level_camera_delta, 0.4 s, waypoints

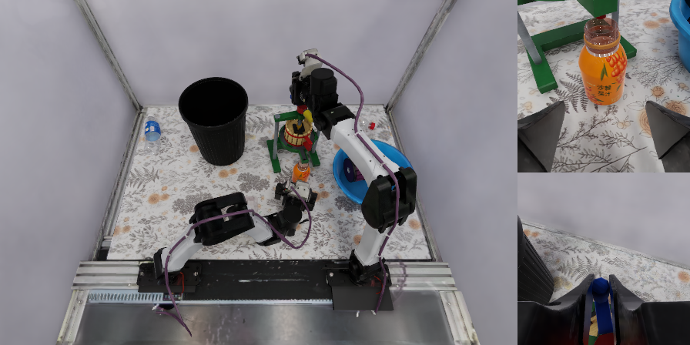R 111 631 699, -32 21 92, 95 2 33, 18. L 134 886 469, 29 4 96, 96 2 -29, 86. Camera 961, -1 86 51, 100 1 0

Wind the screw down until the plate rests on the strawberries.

R497502497500496497482 L500500500500500501499
